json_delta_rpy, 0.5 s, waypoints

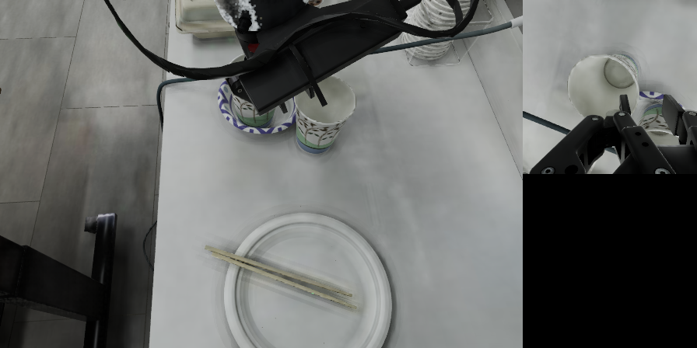R 625 86 153, 28 8 -96, -90 -32 -29, 37. Camera 545 -219 539, 6 45 -89, 100 -9 2

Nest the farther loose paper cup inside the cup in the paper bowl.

{"arm": {"position": {"x": 20.5, "y": 11.5, "z": -49.7}, "rotation": {"roll": 1.3, "pitch": 0.4, "yaw": 0.4}}}
